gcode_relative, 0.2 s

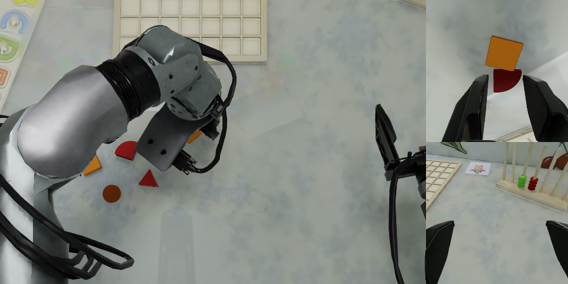R 275 -232 110, 93 19 -32, 20 -98 -1, 82. L 275 33 12, 0 0 -100, 59 80 0, 31. Camera 151 5 686, 13 1 -99, 3 -100 0

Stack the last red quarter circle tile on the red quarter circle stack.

T2 G91 G1 X-0.2 Y-0.3 Z-1.0 A0.3 B0.1 C-0.4 S14.2
